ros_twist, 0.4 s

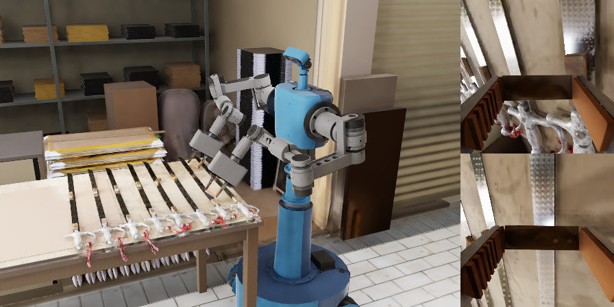R 431 -227 40, 55 -3 -83, -83 5 -55, 48. L 459 134 56, 61 1 -79, -77 22 -59, 44. Camera 950 1673 806, -32 -88 -34, -94 35 0

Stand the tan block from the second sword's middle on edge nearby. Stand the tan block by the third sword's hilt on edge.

right_twist: {linear: {x: -0.011, y: -0.001, z: 0.000}, angular: {x: 0.35, y: -0.06, z: -0.60}}
right_gripper: {position: 0.043}
left_twist: {linear: {x: -0.025, y: -0.003, z: -0.002}, angular: {x: 0.44, y: -0.06, z: -0.56}}
left_gripper: {position: 0.040}
